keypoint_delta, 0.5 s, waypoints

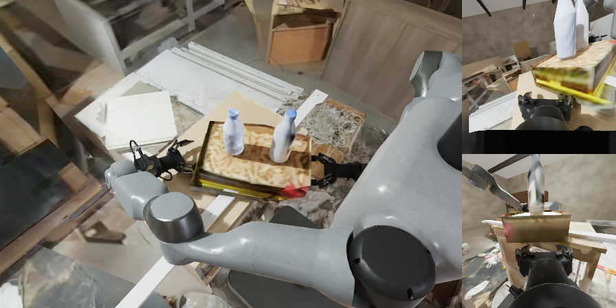R 254 803 466, -95 25 17, 18 0 98, 89. L -119 785 537, 73 34 60, 54 25 -80, 89. Camera 802, 0 83 55, 100 0 0

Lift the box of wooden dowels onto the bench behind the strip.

R494498501500501499500502499 L505500504499500500500501500
